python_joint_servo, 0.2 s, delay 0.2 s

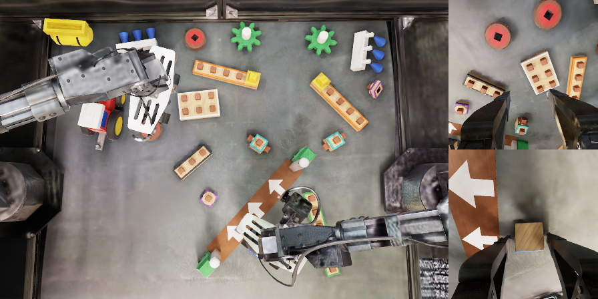R joints 14 15 24 12 41 134, -123 -84 17, -17 13 -98, -60 -80 0, 40. L joints 25 7 6 5 74 -142, 175 111 150, 8 -2 -100, 96 -26 8, 45. Camera -6 -8 861, 12 1 -99, 0 -100 -1
right.servo_j([0.238, 0.268, 0.423, 0.203, 0.715, 2.336])
right.gripper.move(0.040)
left.servo_j([0.440, 0.116, 0.108, 0.082, 1.286, -2.484])
left.gripper.move(0.045)

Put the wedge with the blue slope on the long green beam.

right.servo_j([0.242, 0.268, 0.431, 0.221, 0.715, 2.316])
right.gripper.move(0.000)
left.servo_j([0.438, 0.135, 0.101, 0.081, 1.294, -2.485])
